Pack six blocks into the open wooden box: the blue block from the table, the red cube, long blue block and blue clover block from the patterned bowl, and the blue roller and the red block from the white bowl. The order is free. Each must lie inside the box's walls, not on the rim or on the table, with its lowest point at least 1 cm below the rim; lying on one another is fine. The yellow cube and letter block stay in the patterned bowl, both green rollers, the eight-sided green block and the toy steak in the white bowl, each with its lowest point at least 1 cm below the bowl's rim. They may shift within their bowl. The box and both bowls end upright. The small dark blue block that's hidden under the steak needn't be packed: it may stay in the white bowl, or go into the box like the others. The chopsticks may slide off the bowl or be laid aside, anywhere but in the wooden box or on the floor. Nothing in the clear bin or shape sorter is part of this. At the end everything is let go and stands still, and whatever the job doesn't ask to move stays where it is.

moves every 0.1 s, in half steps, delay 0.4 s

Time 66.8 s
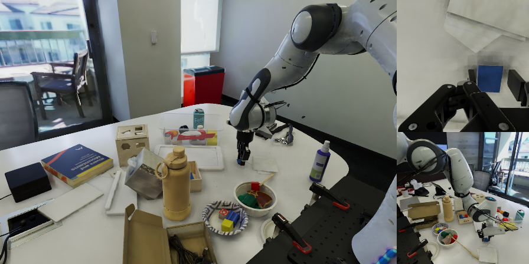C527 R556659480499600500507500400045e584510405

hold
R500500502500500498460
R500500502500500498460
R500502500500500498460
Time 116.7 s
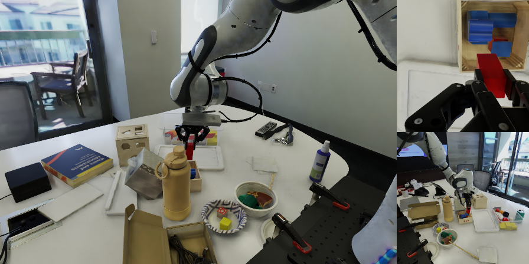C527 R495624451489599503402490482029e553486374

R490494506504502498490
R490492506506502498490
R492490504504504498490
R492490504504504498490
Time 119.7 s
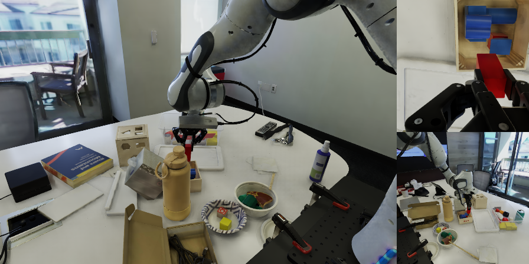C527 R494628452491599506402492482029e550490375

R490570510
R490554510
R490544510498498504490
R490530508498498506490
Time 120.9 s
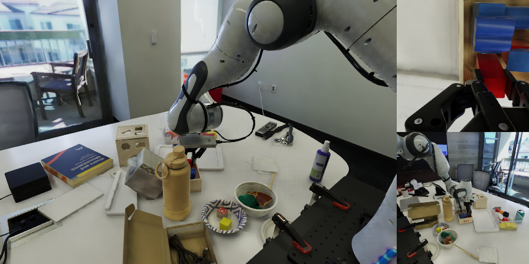C527 R494645453493599508402494481029e547502378

R496510500496498504500
R508480486496498504500
R520452474496498504500
R523416468496498504500
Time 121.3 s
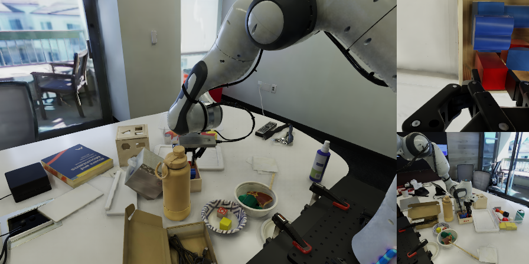C527 R494644453492599508402494481036e547499378

R527388463496496504500
R529372459496496502500
R535370455494496500500
R539382451494494498500
R541396451494496498500
R539416455494496498533
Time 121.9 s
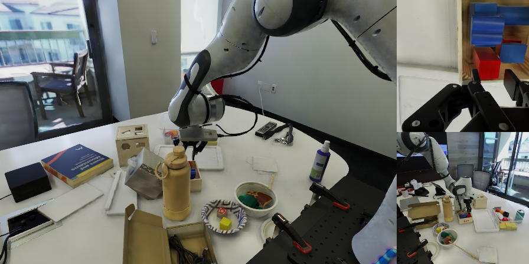C527 R494633452490599509402492482036e550492375

R537430457494496496533
R531446463494498496540
R527456467496498498540
R521472472496498498532
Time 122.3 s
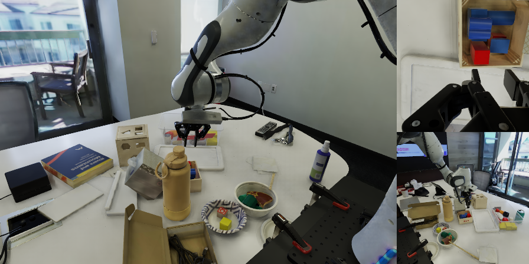C527 R497616449489599508402491481038e555480370

R520484476496500498523
R518494480496500498514
R516498482496500498505
R514498484
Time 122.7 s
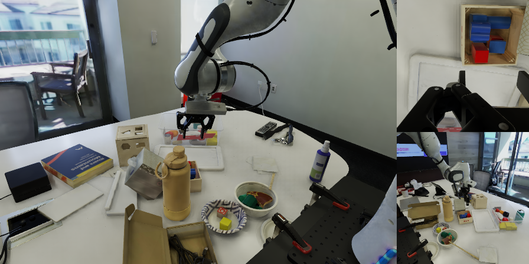C527 R499609447489599508402491480074e558475366

R512498486
R510496486
R510496486
R510496486
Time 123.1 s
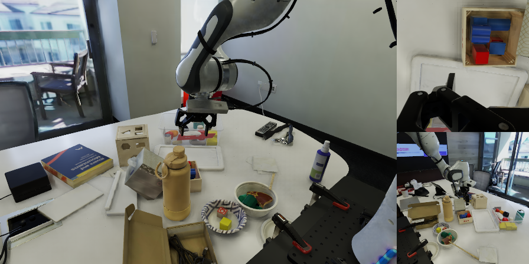C527 R499609446490599508402491480088e559473365

R510496486
R510496488
R510496488
R508496492
R506496492
R504498494
R504498494
R504498494
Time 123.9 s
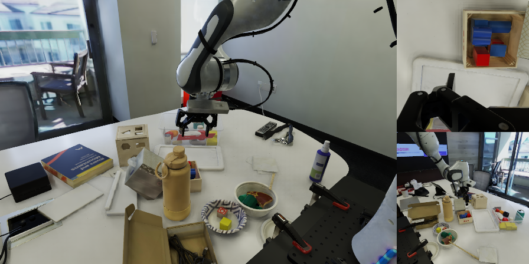C527 R500608445490599507402491480088e560473365

R504498496
R504498496
R504498496
R504500496
R504500494
R504498496
R504498496
R502498496
R502498496
R502500496
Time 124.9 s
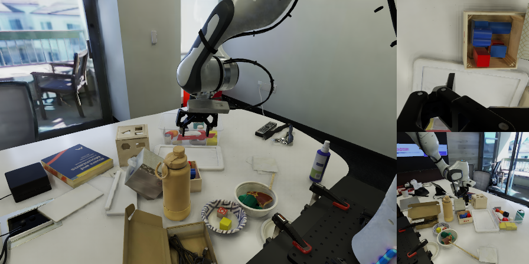C527 R500608445490599507402492480088e560473365

R502500498
R504500498
hold
R502500498
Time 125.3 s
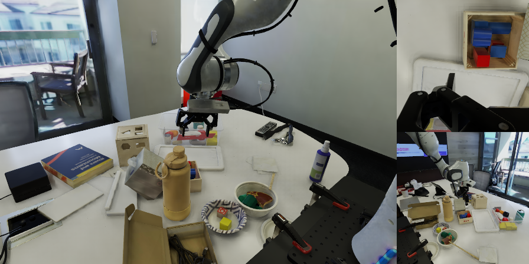C527 R500608445490599507402492480088e560473365

hold
hold
hold
hold
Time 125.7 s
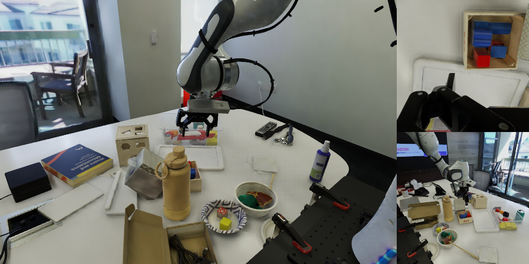C527 R500608445490599507402492480088e560473365

done
